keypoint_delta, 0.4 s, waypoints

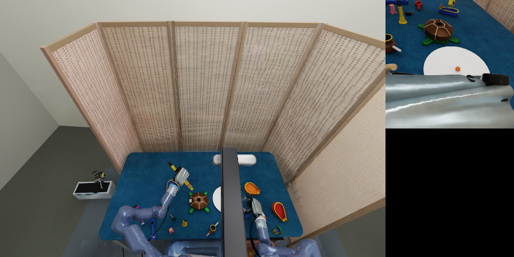R 350 1182 425, -80 49 33, 28 -18 94, 37, tips -34 79 132, -32 138 133, -28 83 92, -42 84 79, -72 97 93. L -92 1068 586, -25 80 55, 72 -23 66, 17, tips 16 84 122, 13 125 124, 15 85 84, 29 85 71, 58 99 87. Camera 1302, 0 72 70, 100 0 0

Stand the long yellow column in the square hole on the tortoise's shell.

R500500500501499504499501496t500500500i500500500 L576482416507442549522430585t500500500
